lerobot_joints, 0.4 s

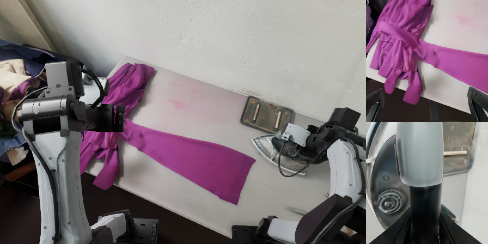R joints -28 84 63 -47 -8 -96, 306 -367 140, 40 -6 -91, 85 -34 40, 28. L joints 13 76 98 -85 6 11, 269 274 317, 47 -1 -88, 1 -100 1, 98. Camera -14 50 843, 47 1 -88, 5 -100 2
{"right_j1.pos": -28.1, "right_j2.pos": 83.7, "right_j3.pos": 63.3, "right_j4.pos": -46.8, "right_j5.pos": -7.9, "right_j6.pos": -95.7, "right_grip.pos": 29, "left_j1.pos": 12.6, "left_j2.pos": 76.2, "left_j3.pos": 98.2, "left_j4.pos": -84.8, "left_j5.pos": 6.1, "left_j6.pos": 10.8, "left_grip.pos": 100}

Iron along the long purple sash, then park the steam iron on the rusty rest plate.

{"right_j1.pos": -23.4, "right_j2.pos": 78.9, "right_j3.pos": 58.6, "right_j4.pos": -46.4, "right_j5.pos": -5.4, "right_j6.pos": -91.5, "right_grip.pos": 0, "left_j1.pos": 12.6, "left_j2.pos": 76.2, "left_j3.pos": 98.2, "left_j4.pos": -84.8, "left_j5.pos": 6.1, "left_j6.pos": 10.8, "left_grip.pos": 100}
